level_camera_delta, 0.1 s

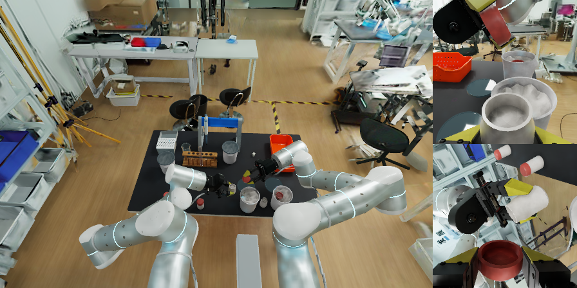R 167 1019 659, -87 14 -47, 35 85 -39, 43. L 87 1100 640, 85 52 6, 7 2 -100, 41. Camera 1269, 0 75 67, 100 0 0

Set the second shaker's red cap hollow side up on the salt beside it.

R512507494545501509482 L498520483498490500484
